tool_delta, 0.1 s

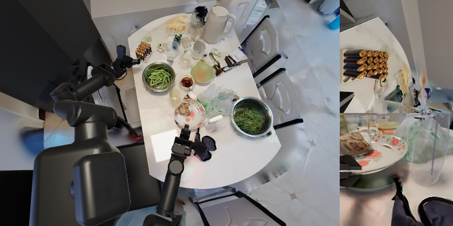R 103 1007 235, 21 63 75, -17 78 -60, 3. L -247 968 732, 36 41 84, 92 0 -40, 107. Camera 1068, 0 95 31, 100 0 0

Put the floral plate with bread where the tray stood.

R500509484500501501497 L500500500500500500500
